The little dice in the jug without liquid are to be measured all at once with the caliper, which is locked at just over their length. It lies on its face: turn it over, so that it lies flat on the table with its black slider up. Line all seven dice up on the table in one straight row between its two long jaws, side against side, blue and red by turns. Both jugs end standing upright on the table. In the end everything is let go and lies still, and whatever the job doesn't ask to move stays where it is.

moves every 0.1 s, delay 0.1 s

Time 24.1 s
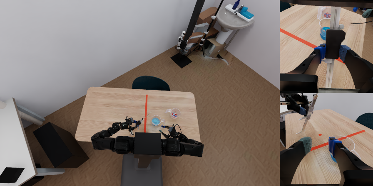C562 R544797321416514553553501585035e595745273 L495798331587541528535490407029e426745285

R528508502494516492500 L488515519492494515490e500497512
R528508502493516493500 L488514521492494514490e502498514
R528508502493517494500 L488514521493494515490
R528508503494517494500 L488514522494493515490
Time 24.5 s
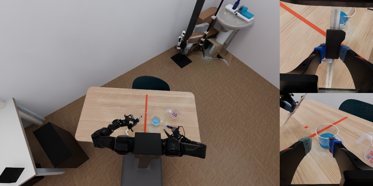C562 R556800323436527572575503566035e597740270 L489806339570565530548488413029e427745290

R527509504494516494500 L489515520492494514490
R527510507494516494500 L489515520492494514490
R527510509494517495500 L489515521493493515490
R527511513494517496540 L490514520492493515490
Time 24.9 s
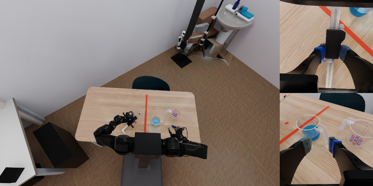C562 R567804326458537583589502545035e597739269 L483814346550582528559491420029e431748295

R527512516495517496540 L490515520492494514490
R526513521497517497540 L490514520493494513490
R524516523497517498527 L490513520493494513490
R516510519499512499514 L495508514495496509490
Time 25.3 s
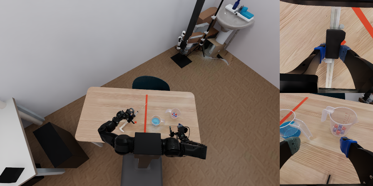C562 R578810333480545587598501522091e596741270 L479820354531593522568494427029e437751302

R513509521500510500505 L496509513496497509490
R516513524498511500500 L493513512494496510490
R512509521499509500500 L494510510495497508490
R504507521501505500500 L497508507498499505490
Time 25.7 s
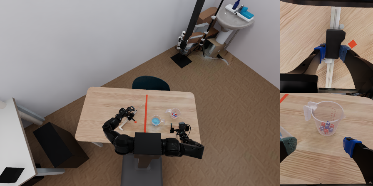C562 R583815340492547588600500509095e594747271 L477825358519597517573497432029e443753307

R501508520 L497509505499499504490
R500507520 L495510503498499504490
R500505517 L496509502498499503490
R500503512 L498505502
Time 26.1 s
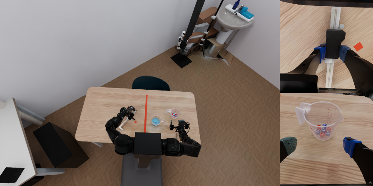C562 R584818345494547588600500506095e591751273 L476828359515598515574499433029e446754309

R500501506 L498505501
R500500503 L498506501
L497508500e507506499
L498508500e508507499
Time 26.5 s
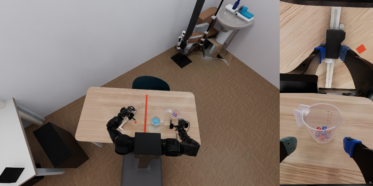C562 R584818347495547588600500506095e590753275 L476831360514598516574500433029e449755310

L500509498
L499509497
L498506497
L498503497
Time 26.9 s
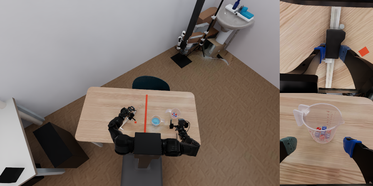C562 R584818348495547588600500506095e590753275 L476833360515598516575499433029e451757310

L498501498
L498501498499501502517
L497502498499501502517
L498501499499501501514
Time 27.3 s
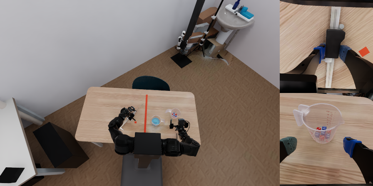C562 R584818348495547588600500506095e590753275 L476834360515598516574499433043e451757310

L497501499
L498500500
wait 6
R499506509499501500500 L498485500
R498511519499502500500 L497470499501501500500
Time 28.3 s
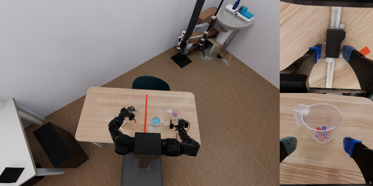C562 R585819348495547588600500506095e590754275 L476833359514598515574499432045e450756310

R496507518 L496475502
R495505516 L482480502504503497510
R497507515499501500500 L474479500506505494510
R498507515 L469480501507504494505
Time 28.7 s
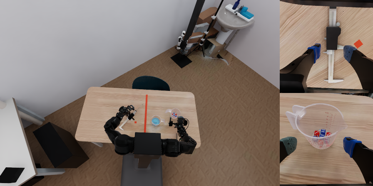C562 R585822354497548588600500504095e586758279 L474823360519597517570499428052e443753308

R496506514 L469484499506504495500
R497506511 L473486498505504495500
R496505509 L477488499504503496500
R497504507 L480491499504503497500
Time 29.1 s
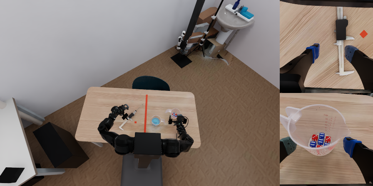C562 R585824360498548588600500503095e582761284 L463816360530593524564499423054e435748303

R497504505 L484492499503503498500
R498503504 L486495499502501499500
R498503505 L492498500
R498504506 L497500500
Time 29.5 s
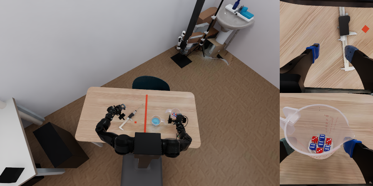C562 R584826361498549587600500503095e580762287 L459813361533591526561500421054e432746301

R498503507 Le498494503
R497503508 Le498493503
R497503508 L497499500
R497503507 L497497503
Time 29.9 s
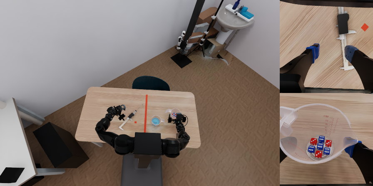C562 R584827364498549587600500503095e577763290 L459814360533591525561500420054e432745302

R497501504
R498500502
R499500500501499500471
R499500500500499500471
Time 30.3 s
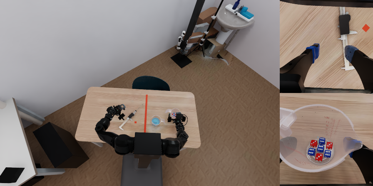C562 R584828365497548587600500503083e575764292 L459814360533591525561500421054e432744302

R499500500500500500484
R499500500500500500485
R499500499500499500485
R500500499500499500485
hold
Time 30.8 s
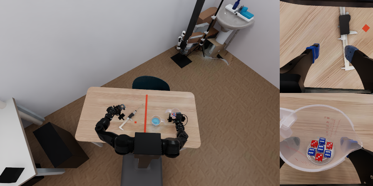C562 R584828365497548588600500503082e575764291 L459814360533591525561500421054e432744302

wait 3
R500488498499500500490
R499475496498500501490
R503466495498500502490
R510466493497500501490
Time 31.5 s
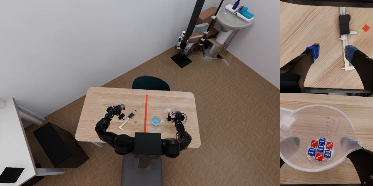C562 R581821365494551586600503505073e582760287 L459814360533591525561500421054e432744302

R509478495499500500494
R507490498501500499494
R504499498500501499494
R502499500500501500504
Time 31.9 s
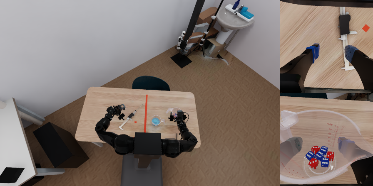C562 R583815364494552585600503505073e587755283 L459814360533591525561500421054e432744302

R502499501
R503499501
R503499500
hold
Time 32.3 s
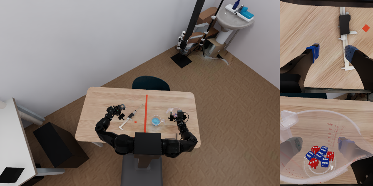C562 R583815364494552585600503505073e588755283 L459814360533591525561500421054e432744302

hold
hold
hold
R495484491497499502500
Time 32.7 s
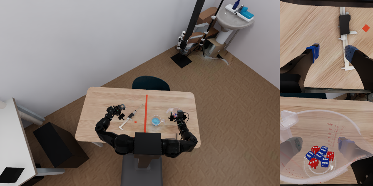C562 R583815364494552585600503505073e589753281 L459814360533591525561500421054e432744302

R491468482493499505500
R487461477492497505500
R488464475491497504500
R480474475491497504500
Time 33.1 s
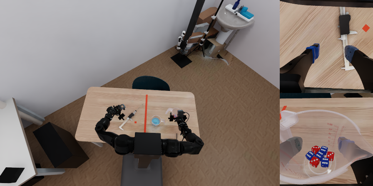C562 R577803356488561579599513505073e595744277 L459814360533591525561500421054e432744302

R475482477492497504500
R478490482493497504500
R476495485494497503500
R471498484493498504500e499505494
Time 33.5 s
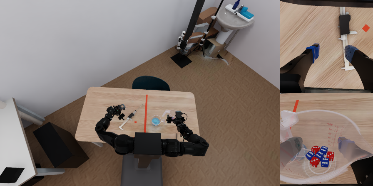C562 R569798349484567572598518505073e598738273 L459814360533591525561500421054e432744302

R463499482492498506500e497510494
R462502480492498506500
R460504479492497507500
R461501482493497507500
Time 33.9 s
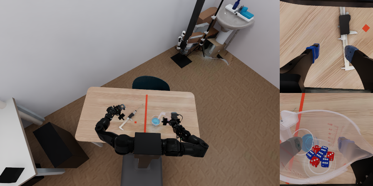C562 R556797343478573564597525504073e597740272 L459814360533591525561500421054e432744302

R473501488495498505500
R473500488495498505500e492517495
R468500485494498505500e490522494
R459500482493498508500
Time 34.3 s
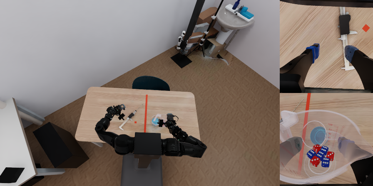C562 R546798337473577557595530504073e595745272 L459814360533591525561500421054e432744302

R471501487495499506500
R472500489496498505500
R468501486494498505500
R459500484493497508500e480529496
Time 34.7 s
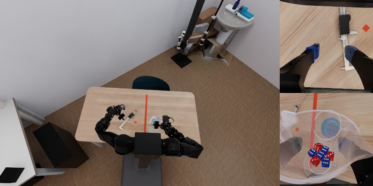C562 R536800332469581550593535501073e591752271 L459814360533591525561500421054e432744302

R458501486493498508500e475531496
R458505485492499509500
R458506485492498509500
R460509487492498507500
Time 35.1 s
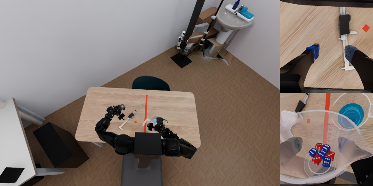C562 R521802326460582540590544500073e583761271 L459814360533591525561500421054e432744302

R461510490493498507500
R460510489492498508500
R461512489492498507500
R461513490492498507500
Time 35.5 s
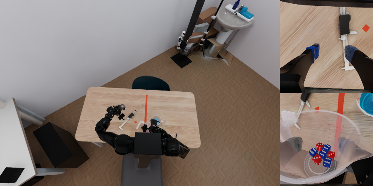C562 R508807322453583530586550496073e573768272 L459814360533591525561500421054e432744302

R460514489491498507500e465517496
R473507495495499505500e473512493
R472506494494499506500
R468512491492499506500
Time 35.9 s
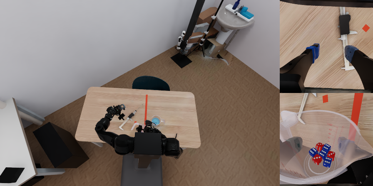C562 R498812320448582522583555493073e563773271 L459814360533591525561500421054e432744302

R463514490492498507500
R461513489490497509500e466507498
R461514491487497510500e465506502
R474507496491499507500
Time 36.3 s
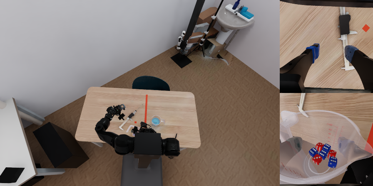C562 R485819316439579508578561486073e554776272 L459814360533591525561500421054e432744302

R477506496490498508500
R475508500488498510500
R474512500485498510500
R473510501485497511500
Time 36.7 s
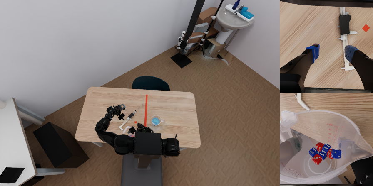C562 R477825313430571492571567477073e546776275 L459814360533591525561500421054e432744302

R484501503486503509500
R496492504485508506500
R502490502486509506500
R504492500487509507500
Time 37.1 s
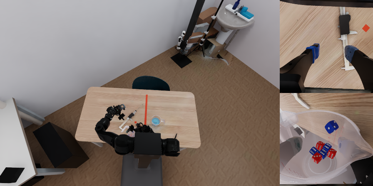C562 R475824314422561485561567457073e542776278 L459814360533591525561500421054e432744302

R506493499487509507500
R509495497486509506500
R510493498487508506500e496500487
R510493498488508506500e494500485
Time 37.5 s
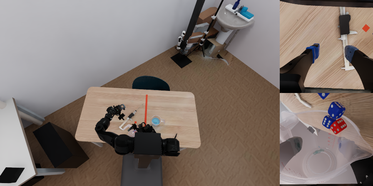C562 R479822314415550484549562439073e543776275 L459814360533591525561500421054e432744302

R507491499488509507500
R506490497488508509500
R508491498489508508500
R511494498489508507500e494499488
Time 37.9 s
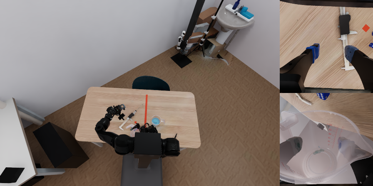C562 R482818314408538488533555423073e542776271 L459814360533591525561500421054e432744302

R511496494494505504500e493499487
R506496492498503503500
R504495490
R507497491
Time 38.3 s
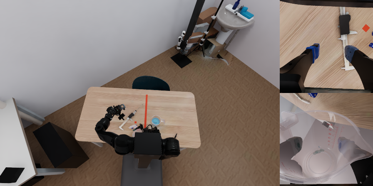C562 R486818311407534490528552419073e542776267 L459814360533591525561500421054e432744302

R508498492
R507499493e498499492
R506499493e497499493
R503498495
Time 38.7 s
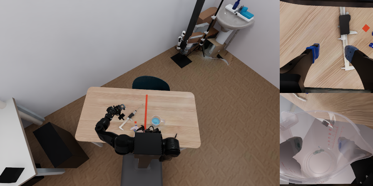C562 R490818309407535490528551419073e543775264 L459814360533591525561500421054e432744302

R502496494
R503497495
R503498496
R502499498
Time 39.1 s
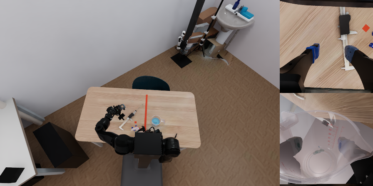C562 R491817307407534490528551419073e543775262 L459814360533591525561500421054e432744302

hold
hold
R499498499
R499498499
hold
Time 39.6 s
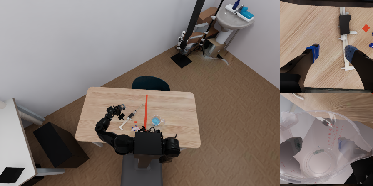C562 R492817306407534490527552419073e543775261 L459814360533591525561500421054e432744302

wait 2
R506491501506499494500
R514482502511499489500
R519479503515499487500
R521482502514498486500
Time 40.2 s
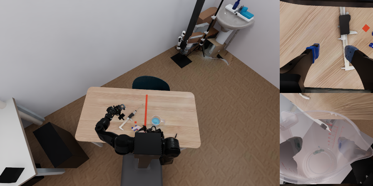C562 R496811308411545495534559427073e546774257 L459814360533591525561500421054e432744302

R525485505514498486500
R529487509514499486500
R532489512514499486500
R534489514514499486500
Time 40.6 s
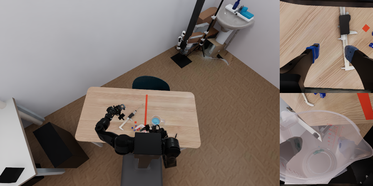C562 R505805310419559502546564438073e552772254 L459814360533591525561500421054e432744302

R535490515514500485500
R535490516515500485500e510497498
R535490516515500485500e507498499
R533489517514500487500
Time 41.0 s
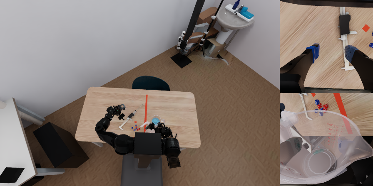C562 R520800317435575517561563452073e558771253 L459814360533591525561500421054e432744302

R520494510508500492500
R522496511508500491500
R529494517512499489500
R523496514509500491500e503500503
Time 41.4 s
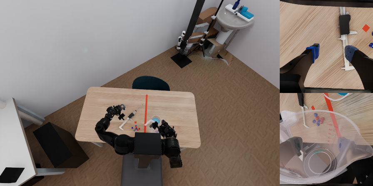C562 R529798321444579526569561462073e561770253 L459814360533591525561500421054e432744302

R523497515509500491500e501501503
R526496519512500491500
R523497517509501492500
R525499518509501491500
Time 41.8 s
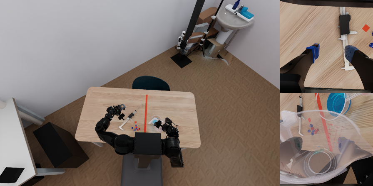C562 R537797325453581534576557469073e563770254 L459814360533591525561500421054e432744302

R529500523511500490500
R527500520509501491500
R527500520509501491500
R530501523511500489500
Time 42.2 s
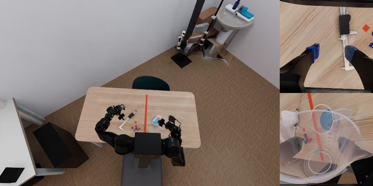C562 R548797333463581545584550478073e566769256 L459814360533591525561500421054e432744302

R528501521510501490500
R528500521510501491500
R531500523511501490500
R528500520509501491500
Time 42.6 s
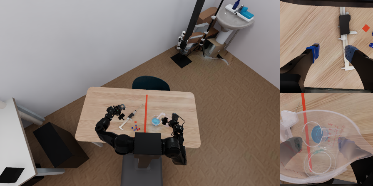C562 R557797339472579555589542484073e569769258 L459814360533591525561500421054e432744302

R527501521509501491500
R530501524511500490500
R526500520509501492500
R526503521510501491500
